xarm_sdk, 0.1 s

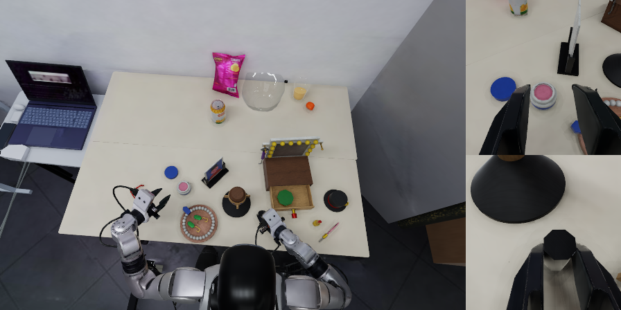R 239 -67 25, 60 57 -56, 69 -72 0, 21. L 258 282 173, 77 -48 -42, -53 -85 0, 34. Camera 56 42 1001, 40 2 -92, 7 -100 1
right.set_servo_cartesian([238.7, -66.8, 25.4, 179.9, -55.9, 43.8])
right.set_gripper_position(212)
left.set_servo_cartesian([257.5, 282.2, 172.6, 179.6, -65.3, -31.5])
left.set_gripper_position(352)

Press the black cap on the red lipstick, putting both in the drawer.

right.set_servo_cartesian([238.9, -66.1, 51.6, 180.1, -56.1, 43.7])
right.set_gripper_position(0)
left.set_servo_cartesian([257.5, 282.2, 172.6, 179.8, -65.3, -31.8])
left.set_gripper_position(370)
